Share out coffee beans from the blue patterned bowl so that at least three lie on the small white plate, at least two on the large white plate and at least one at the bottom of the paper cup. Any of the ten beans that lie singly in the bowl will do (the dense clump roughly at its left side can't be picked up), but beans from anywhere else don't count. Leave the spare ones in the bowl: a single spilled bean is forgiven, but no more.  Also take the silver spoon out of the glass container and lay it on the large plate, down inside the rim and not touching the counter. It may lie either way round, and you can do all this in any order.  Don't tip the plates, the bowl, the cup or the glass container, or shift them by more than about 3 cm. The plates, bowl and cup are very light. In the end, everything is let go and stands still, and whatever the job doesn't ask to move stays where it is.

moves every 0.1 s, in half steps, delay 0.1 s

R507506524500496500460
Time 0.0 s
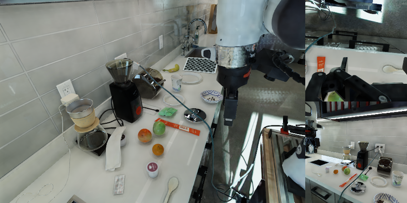C533 R550578341510599499462503408088e657483316

R514512547500490502460
R523520575500486502460
R526524593500484504460
R528524599500482504460
R528524599500480504460
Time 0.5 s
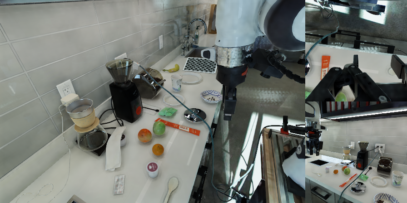C533 R553581350511599499467502406052e657483316

R528524599500480504467
R528524599500480504476
R521520579500484502486
R521520579500484502495
R521522585502482502500
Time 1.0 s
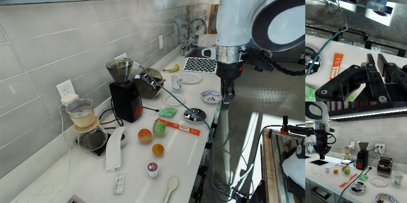C533 R558585367509600499478501403014e656482318

R524524595502480504500
R521520579500484502500
R521522581500484502500
R521522585500482502500
R524524595500480502500
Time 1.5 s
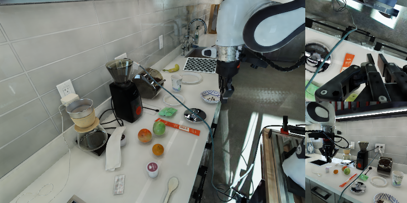C533 R562589379508600499486501401014e653481320

R519518583500484502500
R518518587500484502500
R518516593502482502500
R522518601502480502500
R518516587502484500500
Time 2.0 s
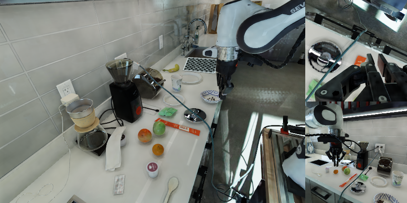C533 R567593393506600499496500400014e649479324

R520516589502484500500
R520518595502482500500
R524520605502480500500
R520518589500484500500
R522520593500484500500
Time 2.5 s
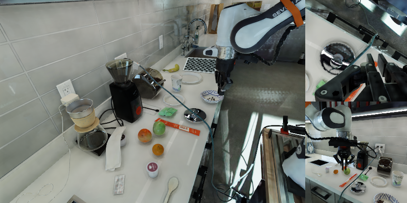C533 R571597407505600500505499400014e643477329

R522522595502482500500
R524524603502482500500
R518520587502484500500
R518522589500484500500
R518524593500484502500
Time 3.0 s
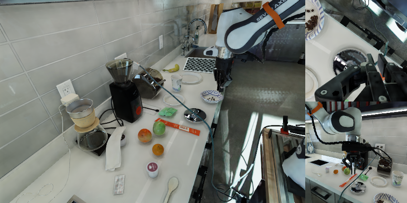C533 R576601421505600500515500401014e635477337

R520526601500482504500
R516522587500486502500
R518526589500484502500
R518528593500484502500
R520532603500482502500
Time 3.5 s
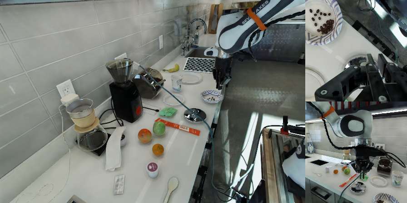C533 R580605434503600500523499403014e626477344

R518526589502486500500
R520530593502484500500
R520532595502482500500
R524534603502482502500
R520528589502486500500
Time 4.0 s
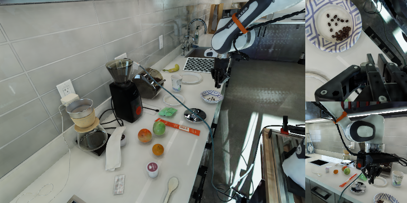C533 R584610447502600499533499405014e615480353

R521528585502486500500
R515526577502486500500
R511524571502486502500
R507520564502488502500
R504518556500490502500
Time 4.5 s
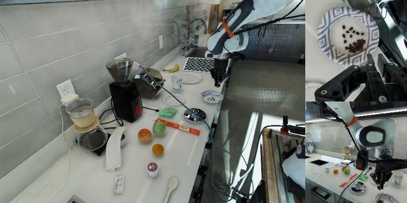C533 R588615459502600499540499408014e607485361

R500512542500494502500
R499508536500494504500
R499506530500494504500
R499506530500494504500
R499506530500494504500
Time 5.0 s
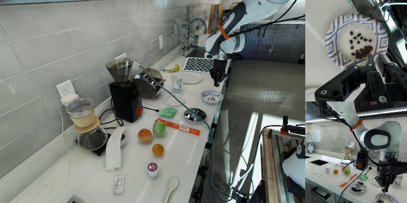C533 R589618465503600500543499410014e604488366

R499506530500494504500
R499506528500494504500
R497504524
R495502518
R495498516
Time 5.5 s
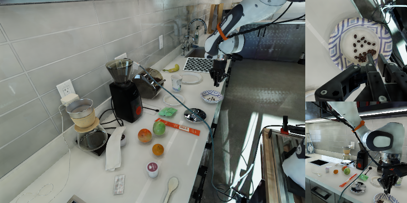C533 R590619467503600500545499411014e603489368

R493498514
R494496512
R494498512
R498498510
R500498506
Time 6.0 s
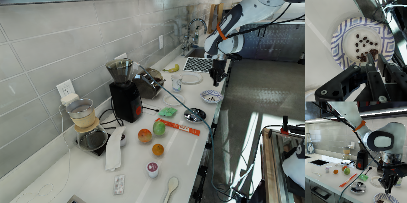C533 R590619469501600501546500411014e603490369

hold
hold
R498500496
R498500496
hold
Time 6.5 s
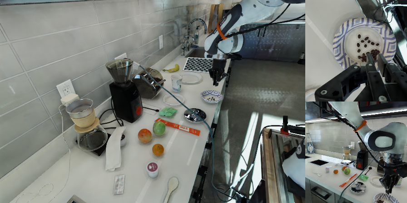C533 R589619469501600500546500411014e603490369

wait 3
R502524512500486500500
R503550524500470500500
R507574536500456500500
R510586544502452498500
R508570542504464498500
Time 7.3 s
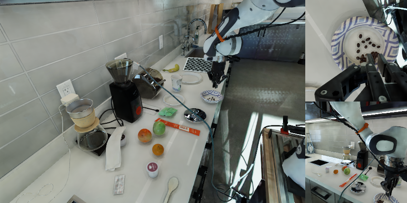C533 R590626471500600498561498421014e601494374

R504564538504468498500
R499554532506470500500
R497546528506472500500
R499540524508476500500
R501530522508482500500
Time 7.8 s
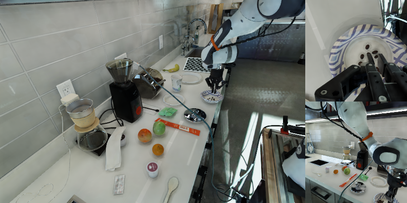C533 R591636474501600497574497433014e599500381

R499524520508488500500
R499522518506494500500
R499520516506496500500
R499522514506496500500
R501522514508498500500
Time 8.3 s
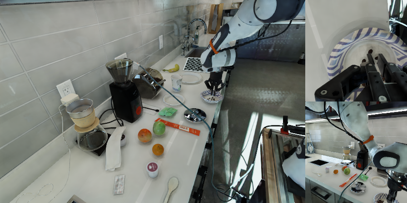C533 R590641475501600497578497438014e599502383

R501522514508498500500
R501514514506498500500
R499508514506498500500
R499504514506498500500
R499502514506498500500
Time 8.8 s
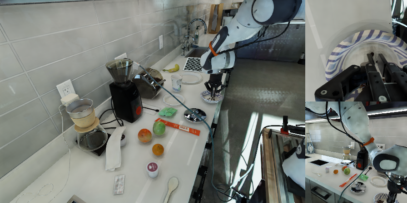C533 R591643475501600497579498438014e599504385

R500502512506500500500
R500502512506500500500
R502502510
R502502506
hold
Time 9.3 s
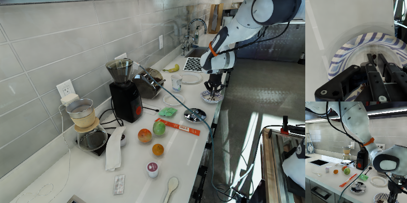C533 R590644476501600499579499438014e599504385

hold
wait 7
R500504496
R500508498
R500512498
R500514500
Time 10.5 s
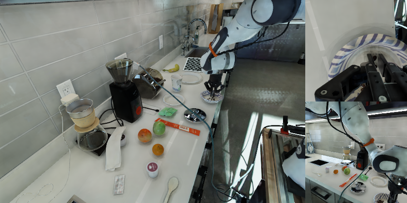C533 R591644476500600499579499438014e599504385

R502514500
R502514502
R502510502
R500506502
R500504502
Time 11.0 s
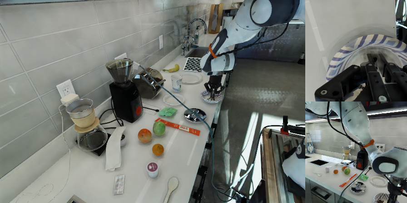C533 R591646476500600499579499438014e598505386

R500504502
R500504502
R500504502
R500504502
R500504502
R500504502
R500504502
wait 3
R500502502500500498486
R500502502500500498486
R500502502500500498489
R500500502500500498493
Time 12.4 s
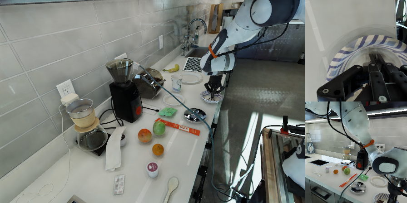C533 R591646476500600500579500438007e598505386

R500494502500500498493
R500486502500500498493
R498464502
R496440502
R478406499500514498493
R462378490498528498493
R439384481496536500493
R423404475494536500493
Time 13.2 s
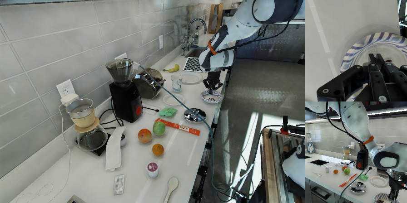C533 R586638479500600502575502434007e598503384

R417428473494536498493
R419456475494536496493
R421472477494536494493
R423482481494536494493
R450484488494528494493
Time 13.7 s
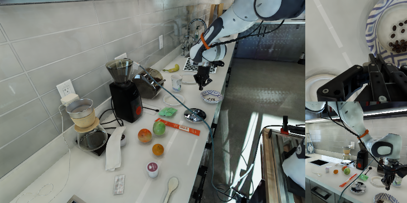C533 R568630476498600502560503420007e594500378

R450488492494528494493
R444490494494530494493
R428488495494534494493
R444488494494526494493
R438488493494526494493
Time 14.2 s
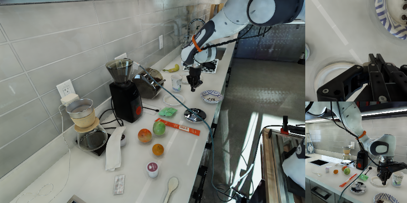C533 R554631475498600502546502411007e589503378

R434490495494530494493
R422490495496534496493
R440488498496528496493
R438498495496528496493
R434508495494532496493
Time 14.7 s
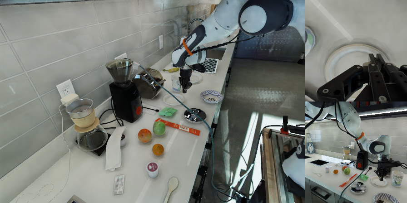C533 R541632474499600502533502406007e583508378

R430512495494534496493
R444508498496526496493
R456514498496520496493
R466514499496518498493
R474514499496516498493
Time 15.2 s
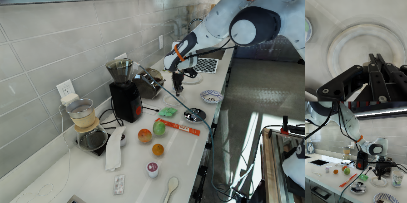C533 R530638474500600501520501402007e577515379

R476510499496514498493
R478506499496514498493
R482496499496512498493
R486494497498510498493
R490492498498508498493
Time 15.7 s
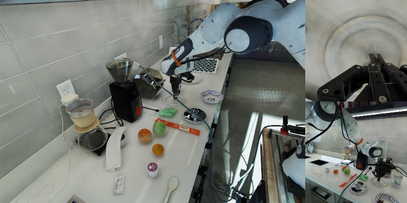C533 R526643474500600501515501401007e575520380

R490494496498506498493
R490496498498506498493
R488496498498506498493
R490492500498506498493
R492486502498506498493
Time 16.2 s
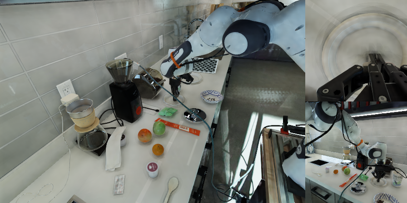C533 R525646473500600500515500401007e574522381

R494484502498506498493
R496484500498506498493
R498482498498506498493
R498482498498506498493
R498484498
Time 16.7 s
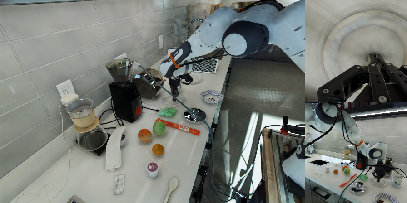C533 R524646474500600500514500401007e574522381

R500486496
R504488498
R506492498
R508494498
R506496498
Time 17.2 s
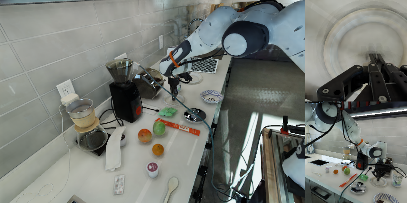C533 R524644474500600499512499401007e574522381

R504496498
R502496496
R502498496
R504498496
R504498498
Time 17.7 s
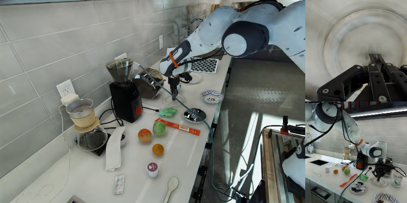C533 R524644474501600500512500401007e573522381

R504498498
R504498498
R502498496
R502500496
hold
hold
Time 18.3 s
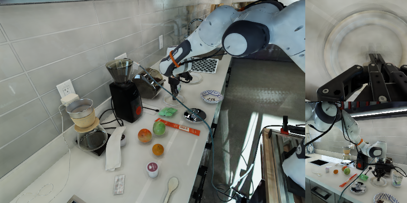C533 R525644474501600500512499401007e574522380

hold
hold
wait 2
R498500500500500502514
R498500500500500502508
R498498500500500502508
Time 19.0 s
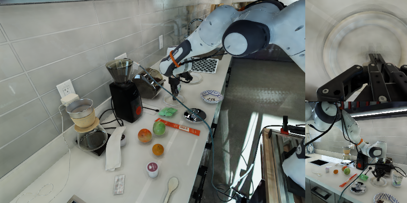C533 R525644473501600499512499401012e574522380

hold
R504476500
R512454500
R540428500500494500500
R568408499500488500500
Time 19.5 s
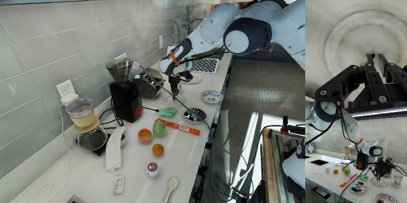C533 R525641474501600500512500401016e575519380

R592422496498484500500
R606442490496482500500
R611464486496480500500
R583484487496484500500
R578492491498484500500
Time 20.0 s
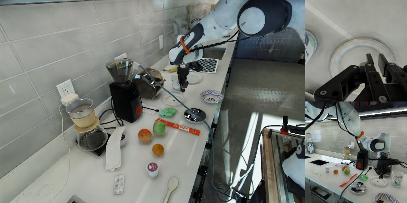C533 R540629474501600499519499402016e583508377

R580498495502484500500
R590498500502482500500
R574498503504486502500
R578496505504486502500
R582494507504484502500
